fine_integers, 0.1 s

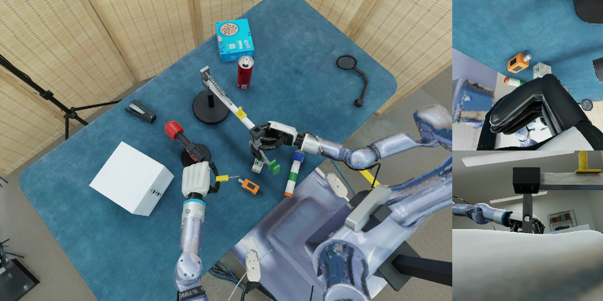R 372 18 152, 16 87 46, 98 -7 -21, 19, tips -21 95 109, -42 110 137, -31 76 72, -48 78 65, -63 79 55. L 372 183 130, -35 -62 -70, 87 -50 0, 15, tips 8 96 109, 30 110 137, 29 79 84, 44 75 72, 59 76 62. Camera 242 261 920, 22 -19 -96, -65 -76 0
37209,1756,15191,-10050,-6509,-13487,1866,-2135,9549,10942,-4190,11031,13659,-3051,7628,7220,-4758,7808,6519,-6271,7935,5474,37240,18321,12993,22379,12958,-9338,1500,804,9640,10894,2999,10965,13665,2851,7924,8374,4370,7461,7234,5893,7636,6190

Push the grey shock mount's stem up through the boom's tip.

37392,1881,16075,-9989,-6454,-13562,0,-2136,9547,10949,-4188,11016,13654,-3050,7628,7218,-4758,7808,6519,-6270,7936,5471,37241,18321,12996,22387,12983,-9319,0,819,9630,10922,2997,10939,13655,2847,7924,8366,4370,7461,7234,5893,7635,6189
